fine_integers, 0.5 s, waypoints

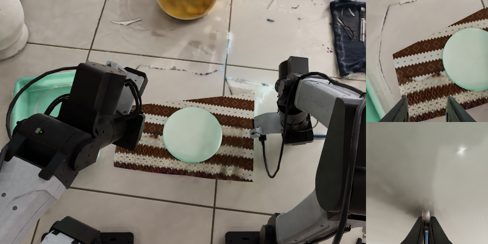R 267 -301 17, -2 -39 -92, 100 -1 -1, 7. L 243 99 182, 53 -20 -83, -35 -94 0, 34. Camera 3 1 718, 39 -1 -92, -1 -100 1
26711,-30092,1658,20112,20016,-4237,691,24255,9885,18209,28614,-5191,8783,3426

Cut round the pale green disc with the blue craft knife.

26708,-30002,1916,20118,20020,-4237,3168,24254,9885,18207,28614,-5191,8783,3478
